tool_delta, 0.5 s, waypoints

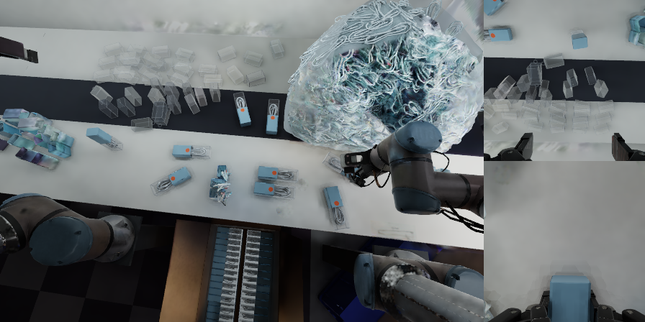R 358 736 185, 0 100 -1, -57 0 -82, 42. L -505 334 356, 6 88 48, -99 0 11, 87. Camera 754, -5 95 31, 100 6 0

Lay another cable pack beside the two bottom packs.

R500500449500500500486 L500500500500500500501
